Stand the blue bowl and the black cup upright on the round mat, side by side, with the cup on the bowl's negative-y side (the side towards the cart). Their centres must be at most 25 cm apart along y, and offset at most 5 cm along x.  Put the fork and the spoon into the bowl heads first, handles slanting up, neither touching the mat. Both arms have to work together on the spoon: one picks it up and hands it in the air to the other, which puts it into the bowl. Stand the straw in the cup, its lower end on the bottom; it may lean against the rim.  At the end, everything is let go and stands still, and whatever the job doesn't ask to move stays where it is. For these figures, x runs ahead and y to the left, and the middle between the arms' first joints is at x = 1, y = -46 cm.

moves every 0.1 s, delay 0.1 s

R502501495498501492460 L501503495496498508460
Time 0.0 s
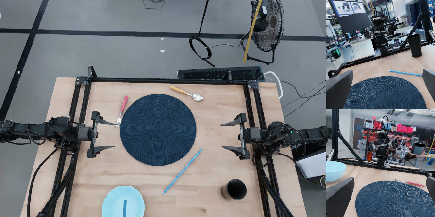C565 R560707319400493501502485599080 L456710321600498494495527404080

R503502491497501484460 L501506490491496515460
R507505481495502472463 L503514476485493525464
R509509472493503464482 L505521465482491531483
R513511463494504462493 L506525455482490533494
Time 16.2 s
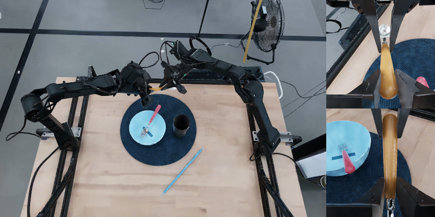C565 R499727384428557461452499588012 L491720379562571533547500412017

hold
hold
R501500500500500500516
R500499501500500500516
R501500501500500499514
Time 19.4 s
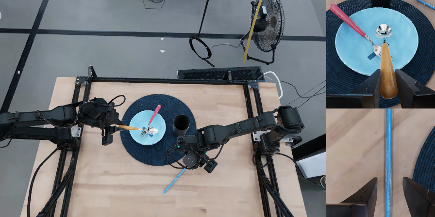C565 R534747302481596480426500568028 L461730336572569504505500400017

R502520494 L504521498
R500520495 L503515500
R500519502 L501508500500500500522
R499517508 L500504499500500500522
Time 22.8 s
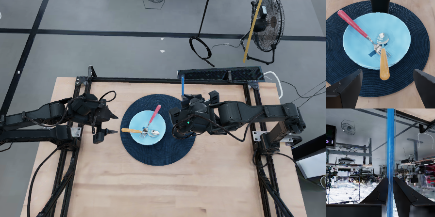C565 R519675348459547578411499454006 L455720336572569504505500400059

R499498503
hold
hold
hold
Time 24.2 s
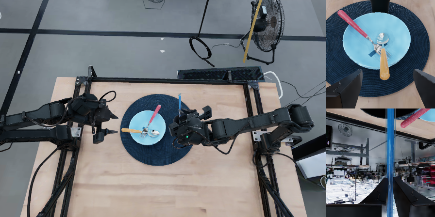C565 R520708347457545578412500452006 L455720336572569504505500400059

R501515499
R500507499500500500531
R500503500500500500531
R500500500500501500524
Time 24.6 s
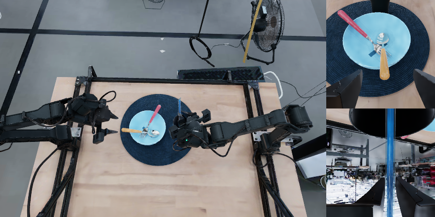C565 R520712347457545578412500452031 L455720336572569504505500400059

R500500500500500500505
hold
hold
hold
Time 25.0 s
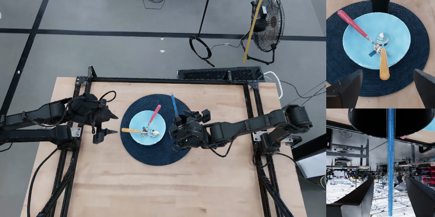C565 R520712347457545578412500452035 L455720336572569504505500400059

hold
R507494489500500500524
R515488479500500499524
R527480472500500500515
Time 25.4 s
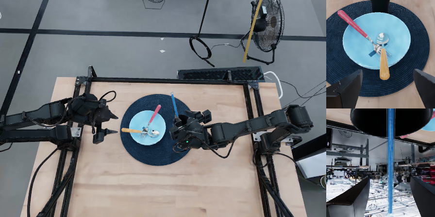C565 R523710342457546578412500452058 L455720336572569504505500400059

R536477472
R530481478
R521486485
R510493493
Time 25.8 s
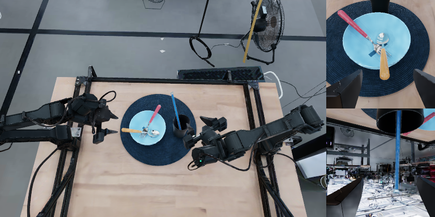C565 R534702333457546578412500452060 L455720336572569504505500400059

R503497498
hold
hold
hold
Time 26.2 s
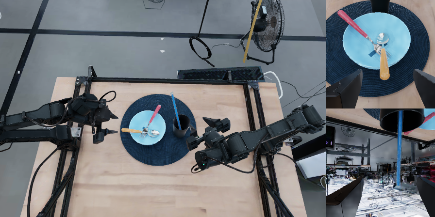C565 R535702333457545578412500452060 L455720336572569504505500400059

hold
hold
hold
hold
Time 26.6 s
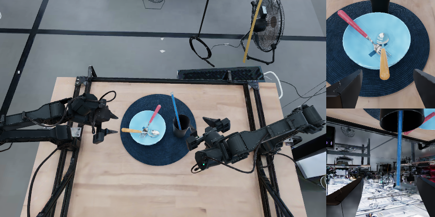C565 R535702333457545578412500452060 L455720336572569504505500400059

hold
hold
hold
hold
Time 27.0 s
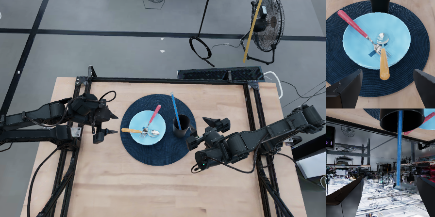C565 R535702333457545578412500452060 L455720336572569504505500400059

hold
hold
hold
hold
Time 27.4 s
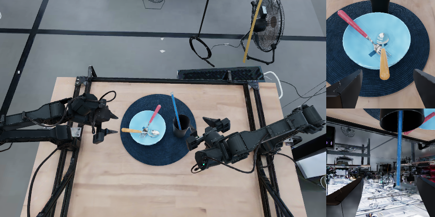C565 R535702333457545578412500452060 L455720336572569504505500400059

done
